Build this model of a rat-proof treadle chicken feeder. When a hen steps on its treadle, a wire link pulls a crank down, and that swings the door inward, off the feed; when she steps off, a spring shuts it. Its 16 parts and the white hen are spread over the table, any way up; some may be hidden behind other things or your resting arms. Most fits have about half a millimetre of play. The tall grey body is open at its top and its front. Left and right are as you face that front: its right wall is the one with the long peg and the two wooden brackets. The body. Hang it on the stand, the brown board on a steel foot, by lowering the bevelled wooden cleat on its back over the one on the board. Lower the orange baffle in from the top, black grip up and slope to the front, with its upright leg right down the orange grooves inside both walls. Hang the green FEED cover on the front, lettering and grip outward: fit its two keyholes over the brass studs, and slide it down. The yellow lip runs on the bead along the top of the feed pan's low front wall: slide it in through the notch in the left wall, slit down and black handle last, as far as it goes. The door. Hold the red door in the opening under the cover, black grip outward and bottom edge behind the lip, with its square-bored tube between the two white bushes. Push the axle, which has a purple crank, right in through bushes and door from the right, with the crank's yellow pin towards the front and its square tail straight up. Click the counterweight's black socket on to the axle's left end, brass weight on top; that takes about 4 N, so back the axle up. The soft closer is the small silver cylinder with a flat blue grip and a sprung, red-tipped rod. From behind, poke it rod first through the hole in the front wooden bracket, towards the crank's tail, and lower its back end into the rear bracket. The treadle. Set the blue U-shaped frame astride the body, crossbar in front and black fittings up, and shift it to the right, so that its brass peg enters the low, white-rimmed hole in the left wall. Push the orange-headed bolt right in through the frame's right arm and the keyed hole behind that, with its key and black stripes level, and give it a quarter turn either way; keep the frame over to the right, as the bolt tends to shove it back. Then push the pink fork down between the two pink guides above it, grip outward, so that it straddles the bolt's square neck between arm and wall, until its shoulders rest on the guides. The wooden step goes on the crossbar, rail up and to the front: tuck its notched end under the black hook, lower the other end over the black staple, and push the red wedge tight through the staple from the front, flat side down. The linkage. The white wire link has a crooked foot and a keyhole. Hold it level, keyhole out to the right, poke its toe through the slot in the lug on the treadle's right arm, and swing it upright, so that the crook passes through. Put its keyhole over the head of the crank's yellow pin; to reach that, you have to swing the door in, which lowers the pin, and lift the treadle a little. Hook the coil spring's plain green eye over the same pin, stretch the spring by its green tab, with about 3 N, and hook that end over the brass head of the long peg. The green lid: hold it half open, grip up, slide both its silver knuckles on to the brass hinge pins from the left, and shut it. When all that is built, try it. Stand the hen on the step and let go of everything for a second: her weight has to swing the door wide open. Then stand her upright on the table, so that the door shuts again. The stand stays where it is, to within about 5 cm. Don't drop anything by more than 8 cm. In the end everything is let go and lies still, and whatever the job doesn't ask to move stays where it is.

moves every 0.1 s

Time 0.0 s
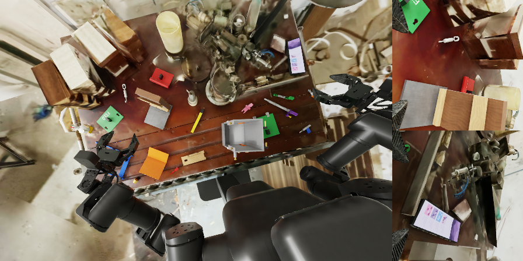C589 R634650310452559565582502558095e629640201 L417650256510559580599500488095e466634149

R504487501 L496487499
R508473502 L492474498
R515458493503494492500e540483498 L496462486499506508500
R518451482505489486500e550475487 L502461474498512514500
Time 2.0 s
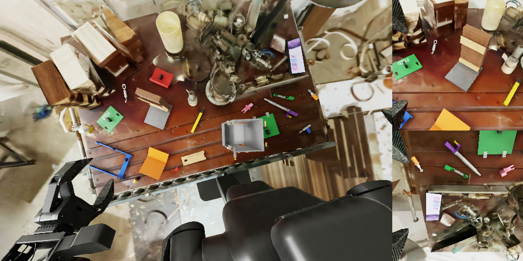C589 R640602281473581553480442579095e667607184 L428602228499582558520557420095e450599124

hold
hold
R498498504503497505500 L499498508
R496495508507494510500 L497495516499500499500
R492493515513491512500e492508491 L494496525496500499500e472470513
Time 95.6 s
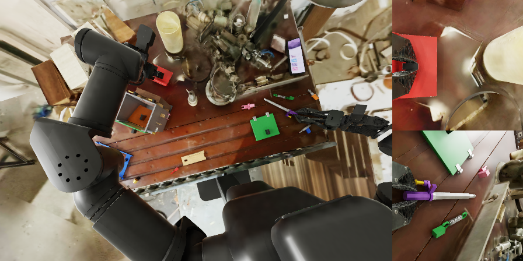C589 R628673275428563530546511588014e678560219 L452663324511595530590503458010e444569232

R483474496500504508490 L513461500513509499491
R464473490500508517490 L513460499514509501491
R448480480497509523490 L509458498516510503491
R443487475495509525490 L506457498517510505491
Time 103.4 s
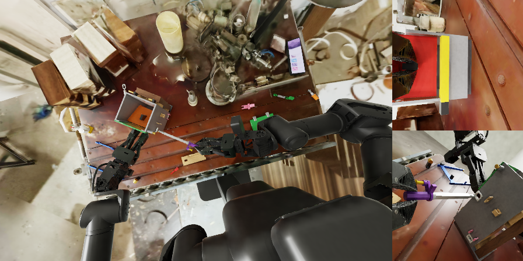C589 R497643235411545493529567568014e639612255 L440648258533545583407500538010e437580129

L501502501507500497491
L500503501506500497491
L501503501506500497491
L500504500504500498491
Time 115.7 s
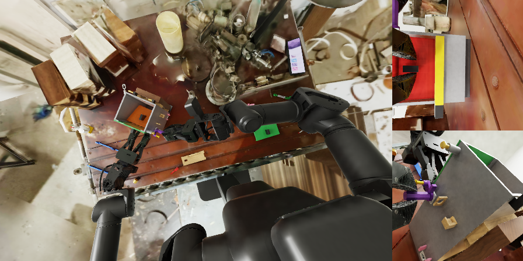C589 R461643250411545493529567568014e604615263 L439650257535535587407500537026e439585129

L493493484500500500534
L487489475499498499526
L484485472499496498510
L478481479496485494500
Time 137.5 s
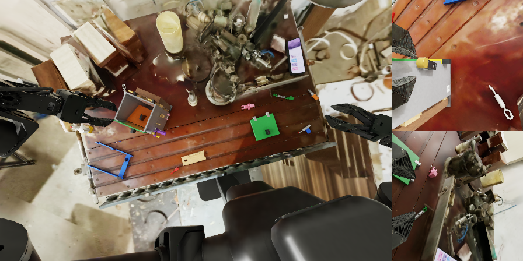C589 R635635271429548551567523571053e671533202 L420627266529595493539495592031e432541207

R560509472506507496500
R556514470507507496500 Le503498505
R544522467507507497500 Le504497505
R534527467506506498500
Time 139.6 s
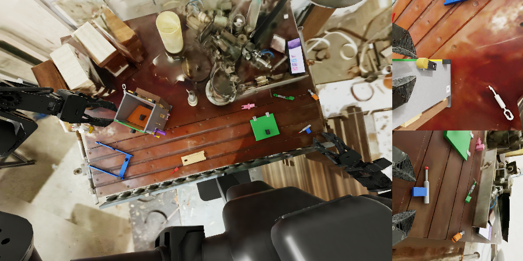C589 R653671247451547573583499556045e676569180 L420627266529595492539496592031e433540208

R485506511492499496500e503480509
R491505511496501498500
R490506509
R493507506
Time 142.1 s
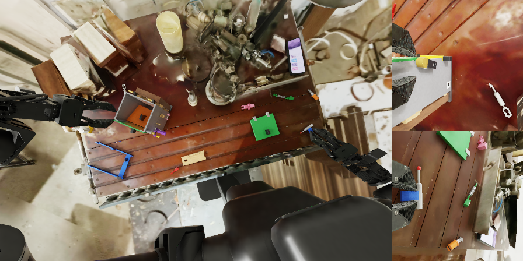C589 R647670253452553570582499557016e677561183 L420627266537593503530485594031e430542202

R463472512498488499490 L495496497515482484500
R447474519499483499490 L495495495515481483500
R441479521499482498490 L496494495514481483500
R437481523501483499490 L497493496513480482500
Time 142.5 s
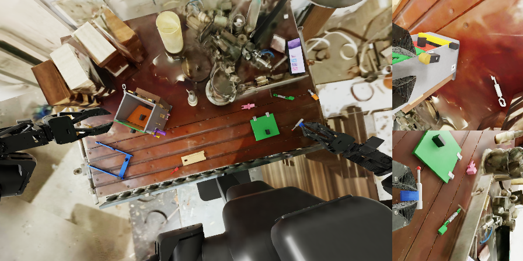C589 R626661260439556557567498574016e677552189 L418625265552578534497462592031e424547185

R435481523503484500490 L498493496513480481500
R434483522504485500490 L499494495512481481500
R433483521504486500490 L499494494510482481500
R431483519505487501490e506512531 L500494494509482480500
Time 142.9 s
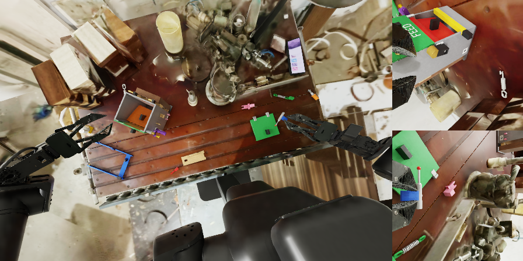C589 R601656268431555546551494586016e679554197 L417622264557555561461453579031e422551172

R430482519506489501490e505516536 L500495494508481480500
R429485513506490502490 L501498492506482479500
R428484511506490502490 L501498492506483478500
R428483510506491502490 L501498493505484476500
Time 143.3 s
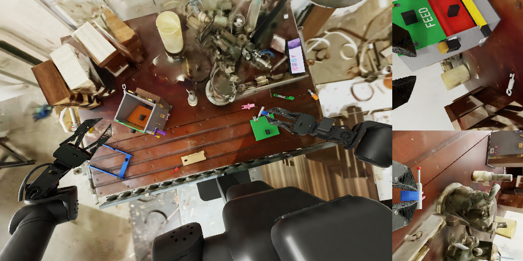C589 R575652274426553541541487590016e679563212 L416619262551530581428462559031e422553167

R427480509507492503490 L502499493504485475500
R427482506506493504490 L503499494503486475500
R427482504506494504490 L503499494502486475500
R430483502505494503490 L503498495501488474500
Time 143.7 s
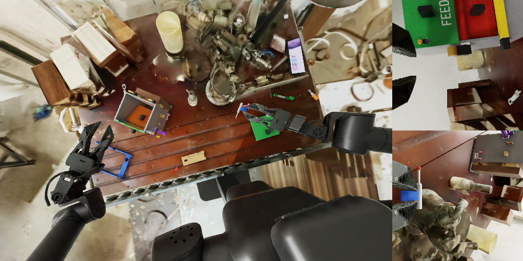C589 R549648277422548540535480592016e674576233 L414618260538509592408490539031e422555164

R432483500505495503490 L503499495501489473500
R435482500505496504490 L501499496501490472500
R436484497504497504490e459537543 L501500496500492471500
R437485497504498503490e454539538 L501499498500494471500
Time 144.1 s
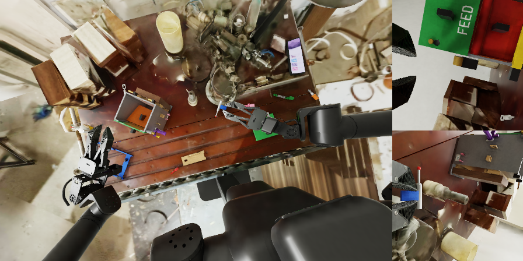C589 R525643278420544541533474591016e658589252 L413619258525496597407528525031e423556161

R436487493502498504490 L501499498500495471500
R436486493501499504490 L499499498500496471500
R437486494501500503490 L499500498499498471500
R434483493501500503490 L499501498499500472500
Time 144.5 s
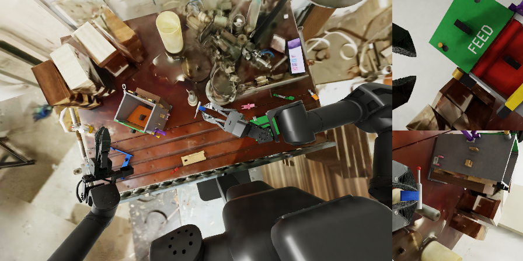C589 R501639276420541543535473590016e635601264 L411620256516489598426565519031e423555159

R433483492501500503490e431529513 L500501498500500472500
R432483490499501503490e429529505 L502502498500501471500
R432484488496502503490 L505502497500503471500
R445485489495502502490 L506501498501503478500
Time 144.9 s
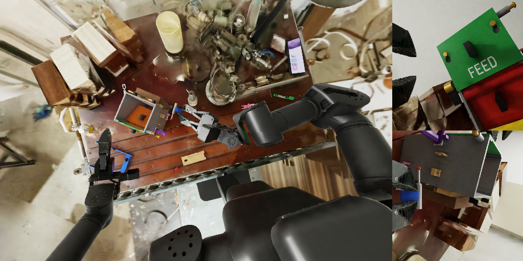C589 R477635273420540545538476589016e609610267 L412622255512484598459589519031e423555158

R458486492495502502490 L507500499501502484500
R477490497497501502490e476505496 L505499500501501492500
R491495498 L502498501e501503495
L502498501e501503495
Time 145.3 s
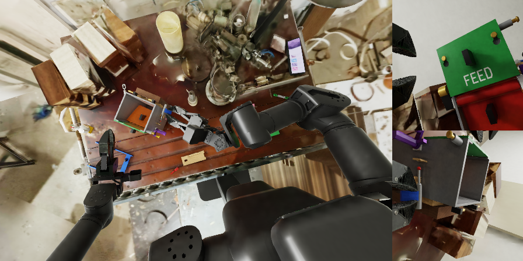C589 R469632272420541545539479590015e600611266 L413622254511482598468593520031e423556158

L501498501
L502498501
L502499501
L502499501
L502499501
L502499501
R497501497 L502499501
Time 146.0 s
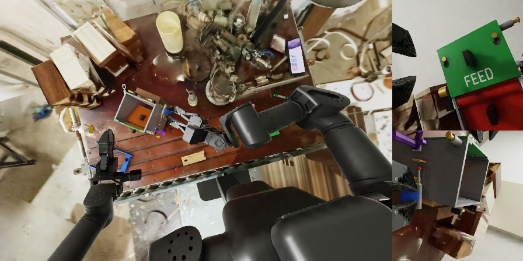C589 R468632272420541544539479590015e599611266 L413622254511482598468592521031e423556157

R494503494 L502499501
R493505491501500499490
R493506490
R494505489
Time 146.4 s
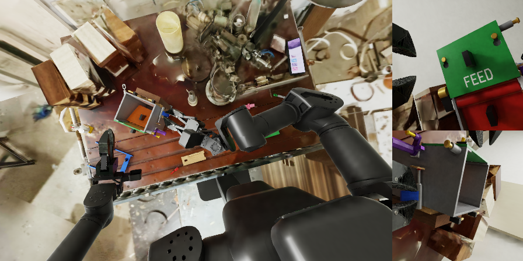C589 R466633269420541545539478589015e596612264 L413622254511482598468592521031e423556157

R495505488
R495504488
R496505488
R498503493e497498501
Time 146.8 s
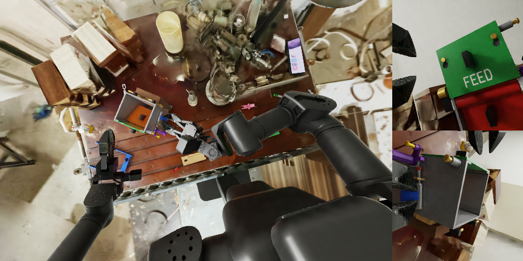C589 R464634264420541545539479589015e593614263 L414622254511482598468593521031e423556157

R500503497e499496503
R500500500
hold
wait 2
R501500500
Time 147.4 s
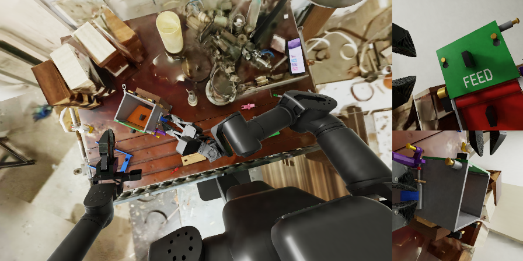C589 R464634264420541545539478589015e593613264 L414622254511482598468593521031e423556157

R502499499
R501500498
R500500497
R499501497
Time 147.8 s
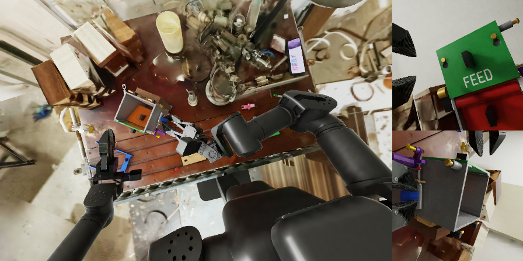C589 R464634264420541545539478589015e593613264 L414622254511482598468593521031e423556157

R499501496
R499502496e499496503
R499503495e498496503
R499501497
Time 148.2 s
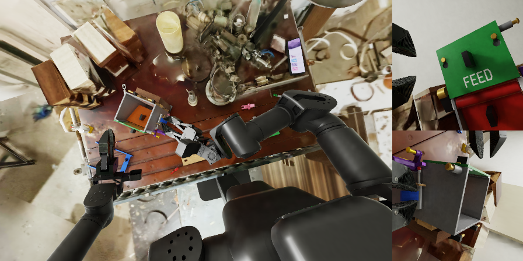C589 R464635262421541545540478589015e592612264 L414622254511482598468593521031e423556157

R498501496
R498501495
R498501494500499500487
R499501497
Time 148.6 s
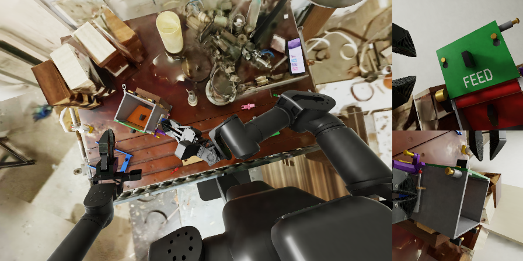C589 R463635261420541545539478589000e591612264 L414622254511482598468593521031e423556157

R500501498
R500500500
hold
hold
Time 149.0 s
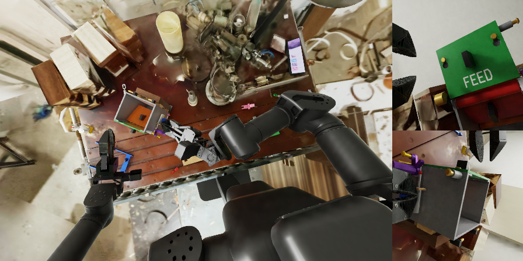C589 R463635261420541544539478590000e591612264 L414622254511482598468593521031e423556157

hold
hold
hold
R503501500502500505526
R505503499503499510526
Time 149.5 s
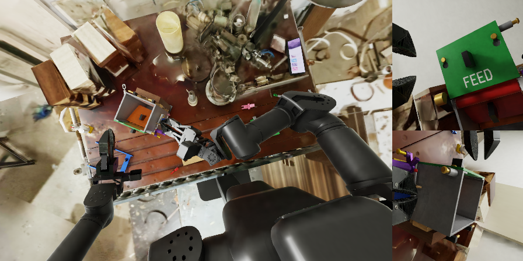C589 R463633261418534545540478589010e594613263 L414622254511482598468593521031e423556157

R510512496503498512521
R511514497504498515509
R510518498504498516500
R508522500504499516500
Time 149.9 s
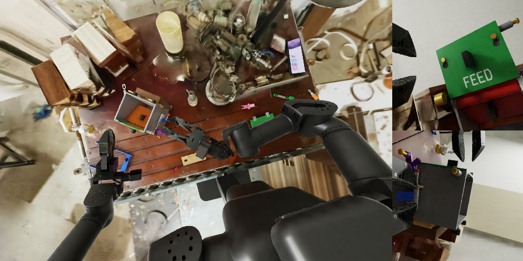C589 R465634261411509544542482589025e605621258 L414622254511482598468593521031e423556157

R506523502504499516500e513526472
R504524502504499516500e504527469
R503522503502500512500
R500518500502499508500
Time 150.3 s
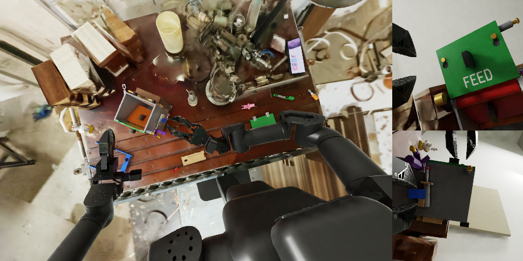C589 R466640263410486542544487589025e607629249 L414622254511482598468593521031e423556157

R499508499501499505500
R499506499
R499501498
hold
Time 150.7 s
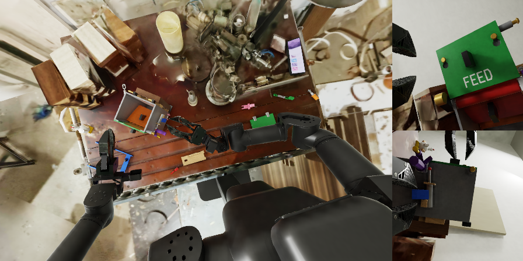C589 R466642263411484542544487589025e605630248 L414622254511482598468593521031e423556157

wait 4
R494499502501499499500
R488498505502498498500
R489496507
R493495507
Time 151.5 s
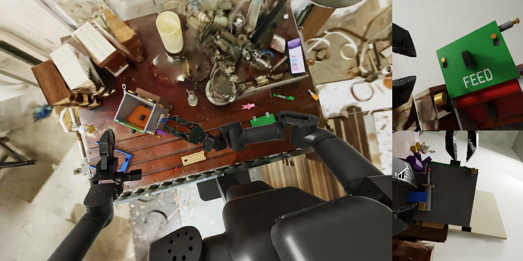C589 R463642263410485540542486590025e603629248 L414622254511482598468593521031e423556157

R496498504
R498499503
R500499503
R500499502
R500499502
R500499503
R500499503
R500499502
R500499502
R500499502
R500499502
R500499502
R500499502
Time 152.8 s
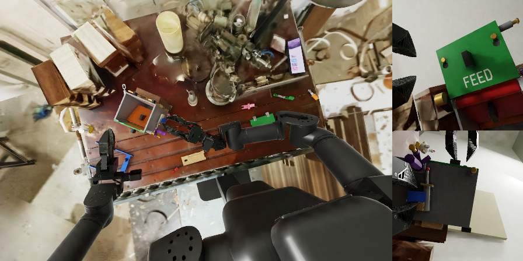C589 R462641264410485540542485590025e602629249 L414622254511482598468593521031e423556157

hold
hold
hold
R500500501501500500475
R500500501501500500475
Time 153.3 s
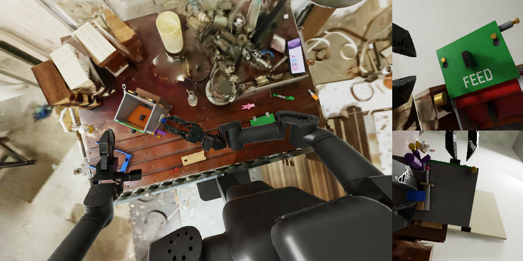C589 R462641264410484540542485590017e602629249 L414622254511482598468593521031e423556157

R500500500500500500483
R500500500500500500484
R500500500500500500484
R500500500500500500484
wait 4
R501499500498500496490
R501499499497500492490
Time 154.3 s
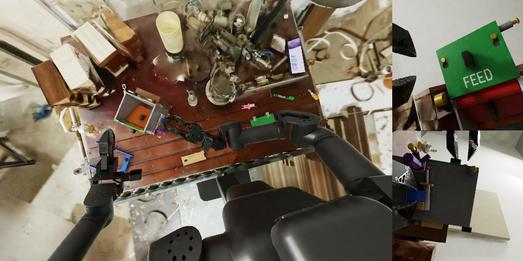C589 R462641264409489540542485590017e603628249 L414622254511482598468593521032e423556157

R500500500500500500490
R500500500500500500490
hold
hold
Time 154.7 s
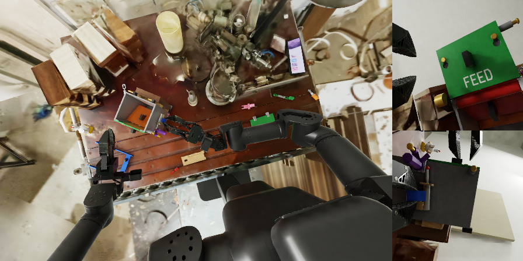C589 R462641264409491541542485590017e604628251 L414622254511482598468593521032e423556157

hold
hold
R501500499498500496490
R501500499497501492490
R501499499497501491490
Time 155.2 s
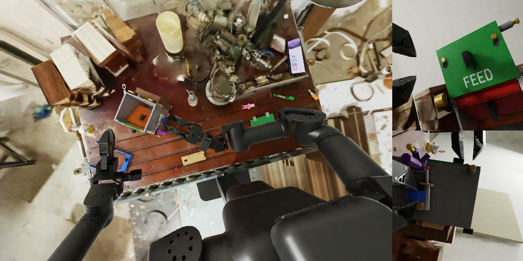C589 R462641264409498542541485590017e605626253 L414622254511482598468593521032e423556157

R501499498496501491490
R502498498496501491490
R502498498496501491490
R501498498496501491490e497497504
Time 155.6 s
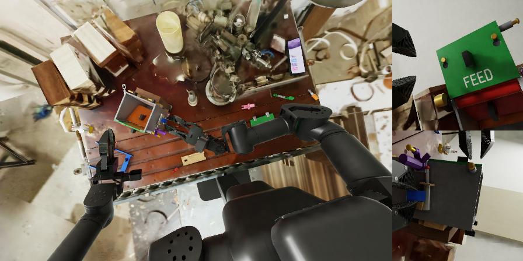C589 R463641264411513543541484590017e604623256 L414622254511482598468593521032e423556157

R500498497497501491490e495497503
R500498496496500491490
R500498496496500491490
R499498496496500491490
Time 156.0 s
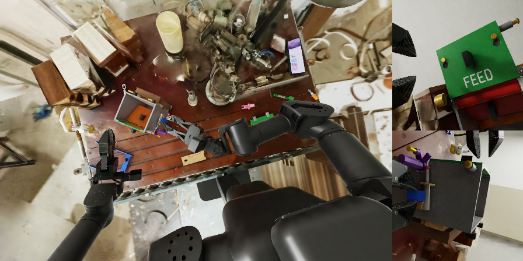C589 R464640264414528544540483590017e601621258 L414622254511482598468593521032e423556157

R499498496496500491490
R499498495496499491490
R499498495496499491490
R499498495496500491490
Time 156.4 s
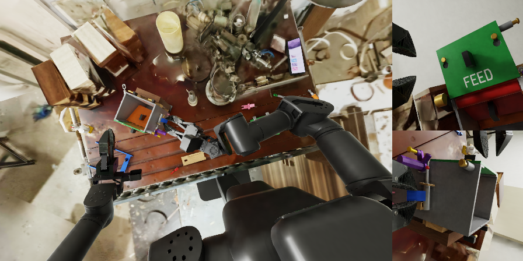C589 R464640263419541542539483591017e596618260 L414622254511482598468593521032e423556157

R498498495496500491490
R498499495497499495490
R497500495
R498501496
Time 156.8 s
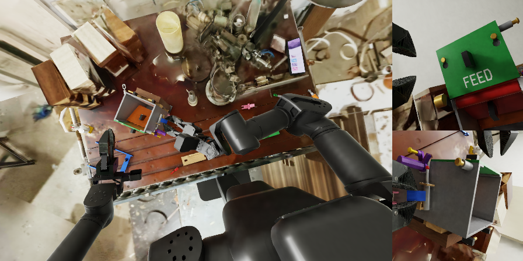C589 R464639263422547541538483591017e592616261 L414622255511482598468593521032e423556157

R498500496
R498500496
R498501496
R498501496
R498500496
R499500497
R500499498
R499500497
R499500496
R498500494
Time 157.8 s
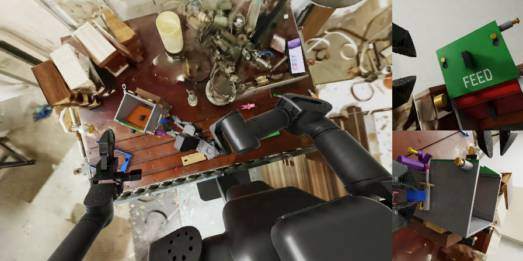C589 R464639263422548541538483591017e592616261 L414622255511482598468593521032e423556157

R497501493e497495503
R498501493e498495504
R498501495
R499501496
